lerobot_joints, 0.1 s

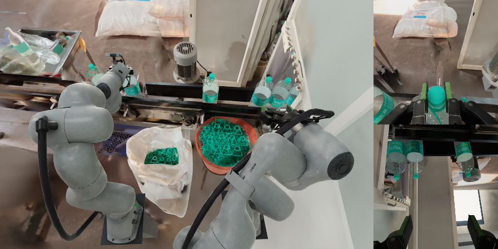R joints -48 -97 -2 -162 40 104 137, 247 -356 537, 83 4 -55, -2 100 3, 87. L joints -10 10 14 -136 15 208 -13, 695 302 330, 88 -4 -47, -4 -100 2, 28. Camera -183 -24 1182, 50 -1 -86, -3 -100 -1
{"right_j1.pos": -47.6, "right_j2.pos": -96.8, "right_j3.pos": -1.7, "right_j4.pos": -161.7, "right_j5.pos": 40.3, "right_j6.pos": 104.4, "right_j7.pos": 136.6, "right_grip.pos": 100, "left_j1.pos": -9.8, "left_j2.pos": 10.0, "left_j3.pos": 14.2, "left_j4.pos": -135.8, "left_j5.pos": 15.3, "left_j6.pos": 208.0, "left_j7.pos": -12.7, "left_grip.pos": 32}

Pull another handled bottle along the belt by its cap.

{"right_j1.pos": -47.6, "right_j2.pos": -96.8, "right_j3.pos": -1.7, "right_j4.pos": -161.7, "right_j5.pos": 40.3, "right_j6.pos": 104.4, "right_j7.pos": 136.6, "right_grip.pos": 100, "left_j1.pos": -9.8, "left_j2.pos": 10.0, "left_j3.pos": 14.0, "left_j4.pos": -136.7, "left_j5.pos": 14.9, "left_j6.pos": 206.5, "left_j7.pos": -11.9, "left_grip.pos": 0}
